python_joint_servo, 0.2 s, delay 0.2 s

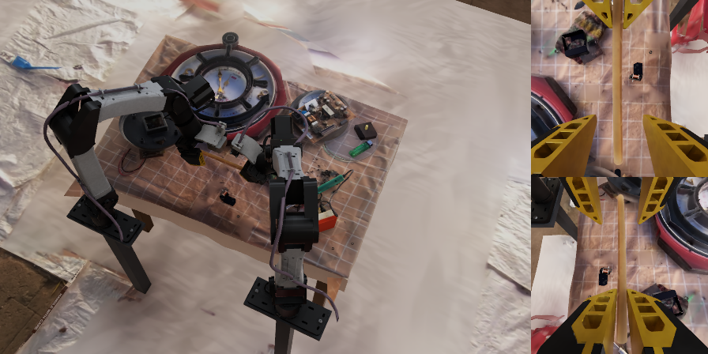R joints 28 92 60 -35 -34 -54, 263 -28 122, 1 65 -76, 100 0 1, 11. L joints -24 92 66 -54 23 63, 263 93 121, 0 -41 -91, -100 -1 0, 57. Camera -401 -417 1281, 48 24 -84, 45 -90 0
right.servo_j([0.494, 1.609, 1.049, -0.613, -0.599, -0.949])
right.gripper.move(0.011)
left.servo_j([-0.426, 1.601, 1.156, -0.947, 0.397, 1.103])
left.gripper.move(0.057)

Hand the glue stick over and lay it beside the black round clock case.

right.servo_j([0.494, 1.599, 1.038, -0.609, -0.597, -0.945])
right.gripper.move(0.000)
left.servo_j([-0.418, 1.608, 1.162, -0.948, 0.396, 1.113])
left.gripper.move(0.056)
